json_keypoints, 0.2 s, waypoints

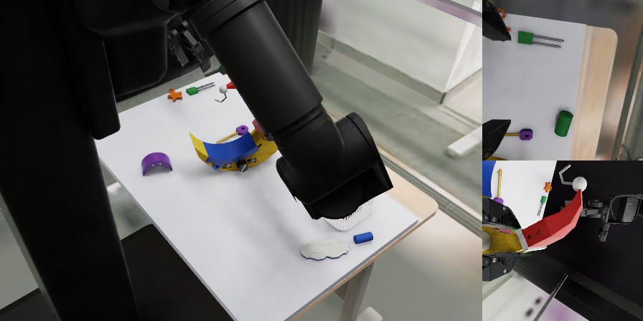R 335 -7 190, 41 90 -14, 84 -31 44, 34. L 334 319 115, 30 -25 -92, 4 -96 28, 106. Camera -320 -720 898, 45 58 -68, 79 -61 0
{"right": {"points": [286.6, -115.2, 207.3, 312.5, 1.4, 178.1, 358.0, -15.2, 201.9]}, "left": {"points": [297.8, 349.2, 225.5, 336.2, 258.2, 132.7, 331.1, 378.9, 97.6]}}

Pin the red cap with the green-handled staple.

{"right": {"points": [287.2, -116.7, 206.7, 327.9, -5.5, 184.6, 344.7, -11.7, 193.5]}, "left": {"points": [283.9, 363.2, 206.9, 325.9, 280.6, 107.5, 325.9, 406.1, 85.0]}}
